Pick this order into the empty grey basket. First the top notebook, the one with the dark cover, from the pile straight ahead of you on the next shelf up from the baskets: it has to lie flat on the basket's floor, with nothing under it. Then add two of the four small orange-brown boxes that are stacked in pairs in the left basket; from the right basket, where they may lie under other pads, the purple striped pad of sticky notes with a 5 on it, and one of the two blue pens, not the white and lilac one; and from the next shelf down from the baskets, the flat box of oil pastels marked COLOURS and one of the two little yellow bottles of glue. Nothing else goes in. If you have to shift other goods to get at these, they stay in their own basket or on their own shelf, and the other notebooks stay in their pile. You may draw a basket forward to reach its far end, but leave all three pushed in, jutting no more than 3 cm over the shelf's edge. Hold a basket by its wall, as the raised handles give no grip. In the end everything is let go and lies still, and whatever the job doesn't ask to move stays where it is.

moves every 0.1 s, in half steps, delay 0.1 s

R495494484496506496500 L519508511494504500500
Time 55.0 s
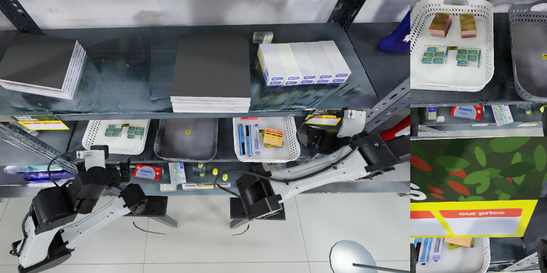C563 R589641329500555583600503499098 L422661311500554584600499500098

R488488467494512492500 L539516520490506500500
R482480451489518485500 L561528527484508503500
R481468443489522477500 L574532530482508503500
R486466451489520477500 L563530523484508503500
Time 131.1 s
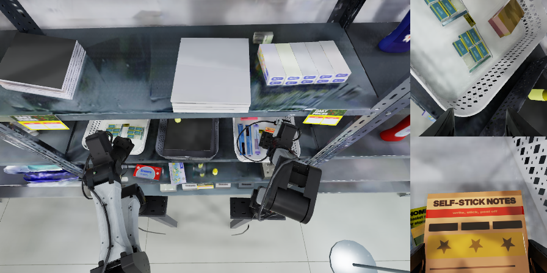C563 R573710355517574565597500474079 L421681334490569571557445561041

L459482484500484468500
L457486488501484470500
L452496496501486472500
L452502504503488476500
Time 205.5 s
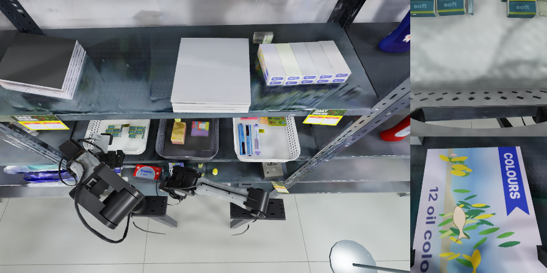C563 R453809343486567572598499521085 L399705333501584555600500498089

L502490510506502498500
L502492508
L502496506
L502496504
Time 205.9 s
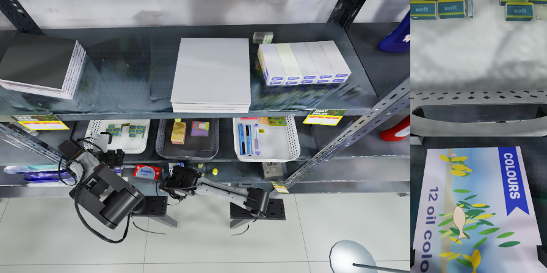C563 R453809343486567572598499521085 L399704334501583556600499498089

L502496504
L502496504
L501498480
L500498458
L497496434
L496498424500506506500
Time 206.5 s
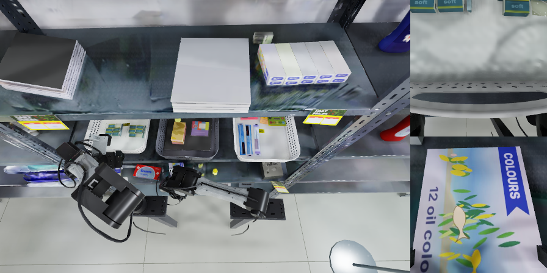C563 R453809343486567572598499521085 L399703330503582557600496500089

R502476494502500500490 L500502426500510508500
R503454488 L503504430502512510500
R505428488506502504490 L501504434502512510500
R500406492510502509490 L501504438502512510500
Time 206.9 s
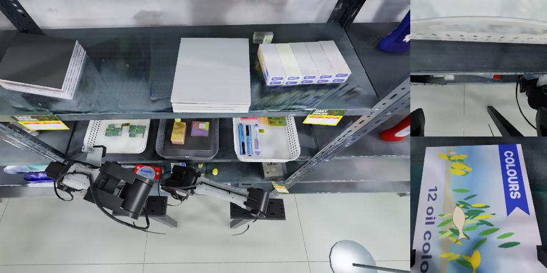C563 R458809340488571570598495521083 L398703318503582557600495503089

R474412507515502515460 L502504460500514510500
R465400514517504519460 L496492490501508512500
R471388513519504523460 L491480510501500512500
R484382507519506521490 L489472517500492508500
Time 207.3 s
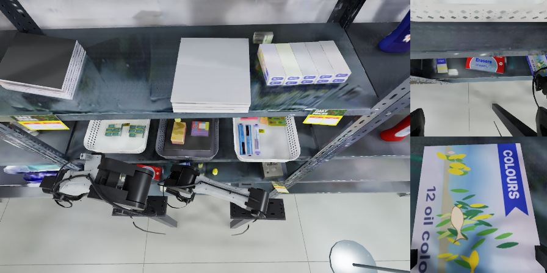C563 R466802335488573568597494523082 L397702313501582558600499500089

R490386498519506519490 L503464524502486506500
R494390492521506519490 L519462525500482504500
R495392488523508521490 L531462524500478504500
R482410503523508519490 L523480511498478498500
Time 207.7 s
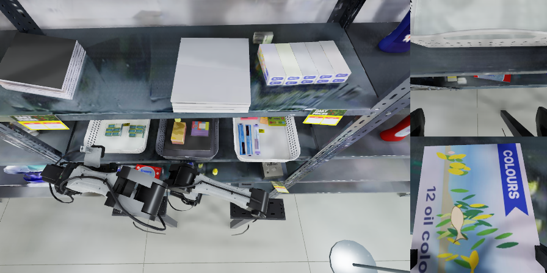C563 R473791330485572567597496525082 L398695319493579561600507502089

R490400493525510521490 L542476504498474496500
R503384476527512523490 L564466503500472496500
R510364457529512523490 L574450500506472502500
R510360451529512525490 L568444491510466502500
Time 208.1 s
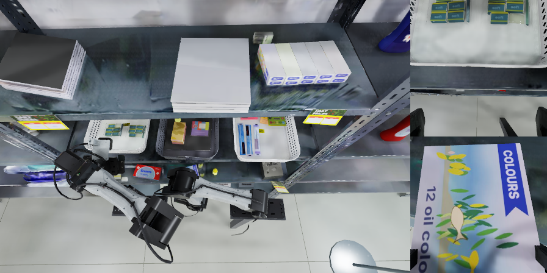C563 R479781322484571569597497526082 L408687323489576564599510505089

R504356454529514527490 L551444481512464497500
R502354452527514529490 L535440474516462497500
R492350454528514535490 L514440467518464497500
R484350453526512539490 L502440466520466497500
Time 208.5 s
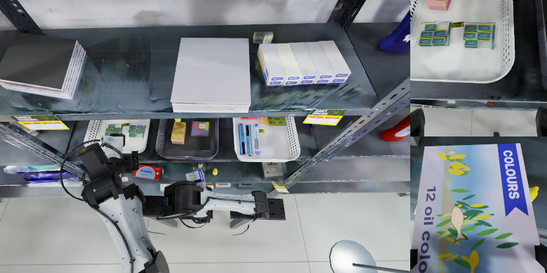C563 R487767310486569571596492527082 L422677323488569571599510507089

R472352455526510541490 L490440466522470497500
R464356456524508543490 L484440467524474497500
R456360458520506545490 L478442469524478499500
R451396474516506543490 L479464479516486499500
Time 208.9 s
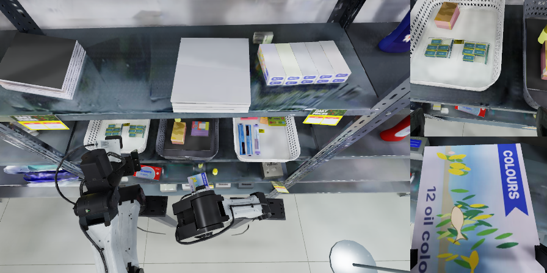C563 R492745299486564576596490526082 L427664318487558580599503514089

R451398474514504541490 L475466481514492497500
R455396474516500531490 L461470482514486497500
R442382467514496535490 L438454493524470497500
R430388465512496539490 L426458500524458497500
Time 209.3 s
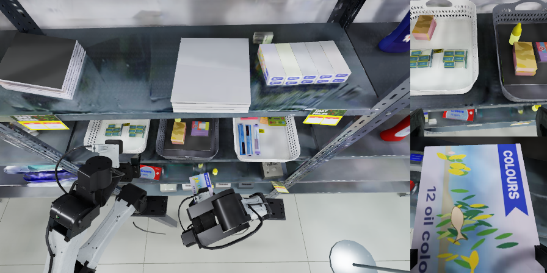C563 R494732296486560579597491524082 L431659314501554584600499499089

R434386469512496537490 L442470499518470501500
R437386473512496533490 L452476498516478501500
R435382473510496534490 L458478498514484501500
R437406479508496534490 L464484498512486503500
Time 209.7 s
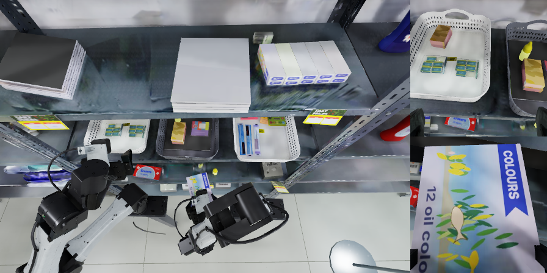C563 R493719292486558580597492524082 L426654314497549587600495506089

R439406485508496534490 L466490500510484504500
R443396491509496528490 L470496499506484506500
R441380491509494528490 L474498499504486506500
R439402491507494530490 L476498499504488508500
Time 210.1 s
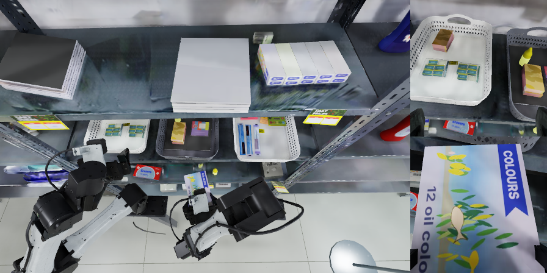C563 R491708290486557581597492522082 L424653314496546589599493508089

R444404507507496528490 L478500499504488508500
R451400524509500524490 L478500499502490508500
R450384537509502524490 L478500499502490508500
R451404528509498524490 L478500499504490508500
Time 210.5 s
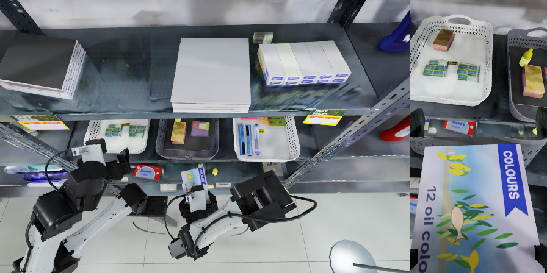C563 R489698292487558581598495519082 L424652314496546589599493508089

R454412542511498519490 L478500501504490508500
R461416560513500515490 L478500499502490510500
R462406576513504513490 L480500499502490508500
R461416556513498515490 L478502499502490508500
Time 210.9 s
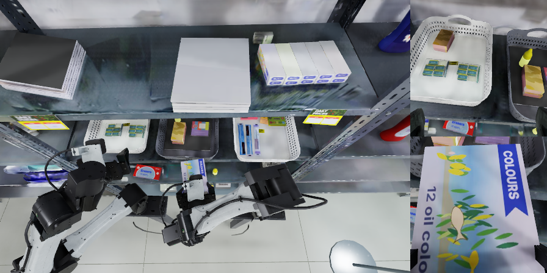C563 R488691299491560580599496514082 L424652314496546589599492508089

R461422560515498515490 L480502499502490510500
R466426574515502513490 L480500501502488508500
R472424591515506511490 L480500501504490508500
R473428569514502509490 L482500501504490508500
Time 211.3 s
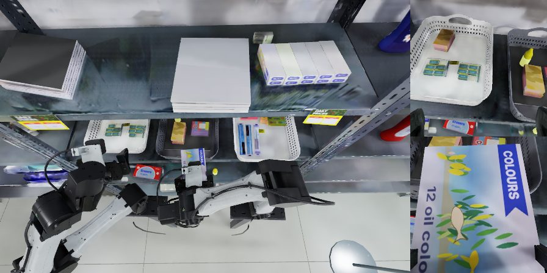C563 R487687307494561579599497510082 L424652314496546589599493508089

R475432569514500507490 L482500501504490508500
R476436579512502509490 L480502501502490508500
R483436597512506509490 L482504499502492510500
R486436573514502507490 L480502499502490510500
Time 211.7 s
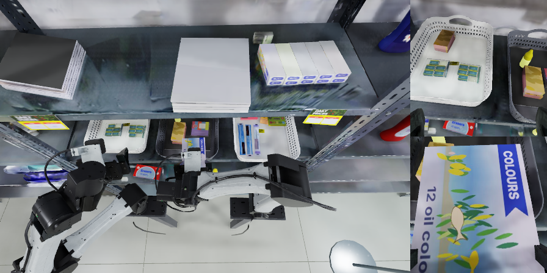C563 R487685320499563578600497504082 L424652314496546589599492509089

R488444573514502505490 L482504501502492510500
R486448583512504507490 L482502501502492508500
R493452600512508505490 L482502501502492508500
R492452575512504503490 L480502499502490508500
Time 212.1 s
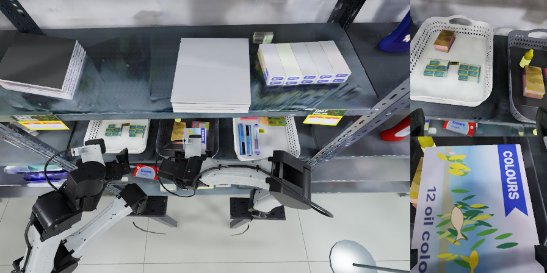C563 R487685329501564577600498501082 L424652314496546589599492509089

R492464573512502501490 L480502499502490510500
R488476583510504504490 L480502499502490510500
R495486596508506502490 L480502499502490508500
R496482572510504498490 L480502499502490508500
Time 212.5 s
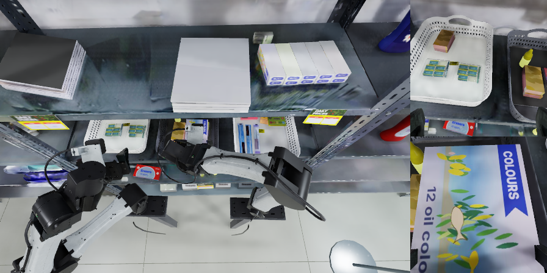C563 R488687341503567575600500496082 L424652314496546589599492509089

R493490568508502498490 L482502499502490508500
R492498575508502502490 L480502499502490508500
R498510586506506502490 L482502499502492508500
R497498564508504500490 L482502501502492508500
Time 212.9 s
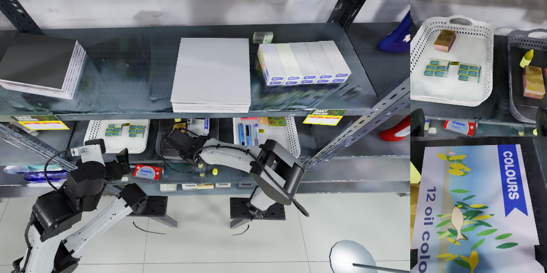C563 R489693350505570572600499495082 L424652314495546589599492509089

R497506558506502500490 L482502501502492508500
R491506561508502504490 L482502499502490510500
R497512562506502502490 L480502499502490510500
R499512552508502500490 L482504499502492510500
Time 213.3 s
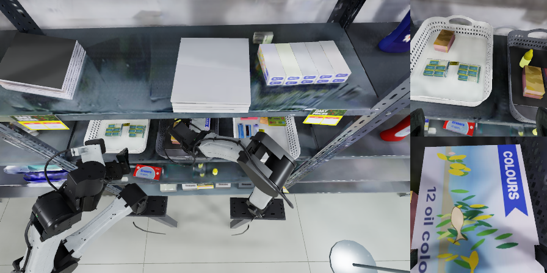C563 R490700356505573568600499494082 L424652314495546589599492509089

R496504546510502500490 L484504501502492508500
R496502540512502499490 L484504501502492508500
R500498536512502497490 L484504501502492508500
R502494534512504497490 L484504501502492508500
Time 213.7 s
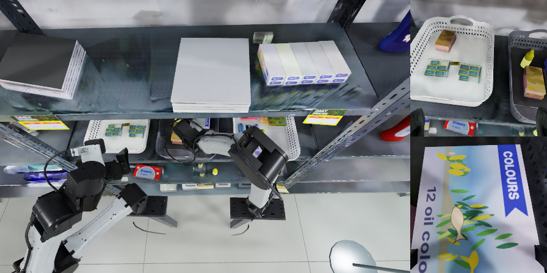C563 R490706360504575566600500495082 L424652314495546589599492510089

R502492532512504497490 L484504501502492508500
R500490532514504499490 L484504501502494508500
R502492532514504497490 L486504501500494508500
R503496530512504497490 L490506500500496506500
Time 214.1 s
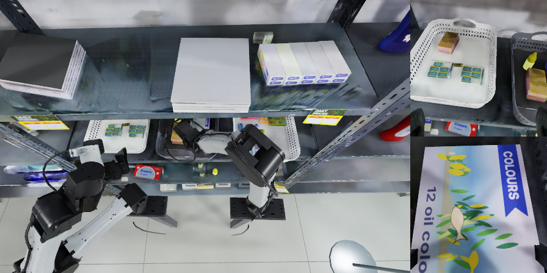C563 R490708361503575566600500495082 L422652314493544589599493511089

R503496526510504498490 L494508500498498506500
R505496524508504496490 L496508500
R505494520508504496490 L498508500
R505494520508506498490 L498508500
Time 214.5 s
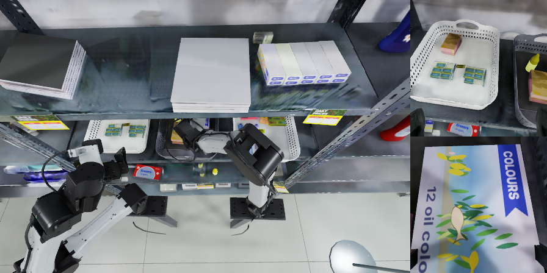C563 R489709362503574567600500496082 L422651314491544590599494513089

R505494520508506498490 L498508500
R505494520508506498490 L498508500
R505494520508506498490 L498508500
R505494520508506498490 L498508500
R505494520508506498490 L498508500
R505494520508504498490 L498508500
